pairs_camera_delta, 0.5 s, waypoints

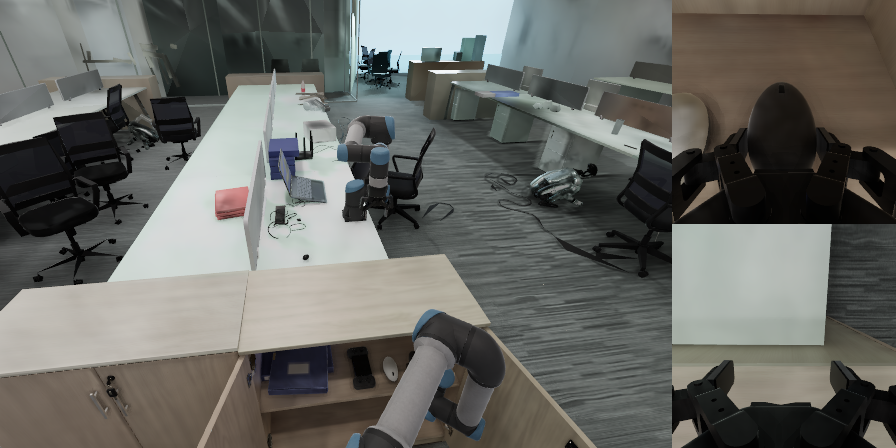R 175 -36 1476, 0 85 53, 99 -7 11, 85. L 357 612 1457, -9 26 96, 99 -7 11, 59. Camera 1342, 0 -85 -53

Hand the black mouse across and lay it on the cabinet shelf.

R: grip=+1 | L: position x=+0 y=+18 z=+11 rotation rx=+0.1 ry=+0.0 rz=+0.0 grip=-40
